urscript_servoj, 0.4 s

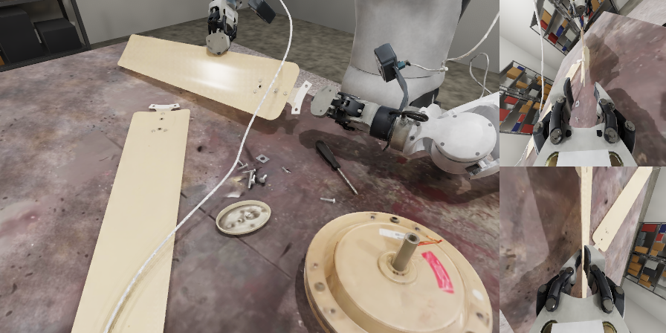R joints -131 -20 118 -134 -82 -48 18, 357 -243 111, 52 46 -72, 78 10 62, 3. L joints 88 -57 -61 -93 122 -24 50, 346 47 86, 17 -98 -4, -71 -9 -70, 38. Camera 806 355 384, -51 -57 -65, -74 67 0
servoj([-2.2818, -0.3431, 2.0622, -2.3338, -1.4291, -0.8327, 0.3190]) # right
rq_move(250) # right
servoj([1.5438, -0.9873, -1.0607, -1.6293, 2.1312, -0.4250, 0.8777]) # left
rq_move(177) # left

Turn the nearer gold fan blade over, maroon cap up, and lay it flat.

servoj([-2.3295, -0.3161, 2.0974, -2.3331, -1.4167, -0.8017, 0.3108]) # right
rq_move(255) # right
servoj([1.5045, -1.0763, -1.0063, -1.6138, 2.1710, -0.4295, 0.8126]) # left
rq_move(203) # left
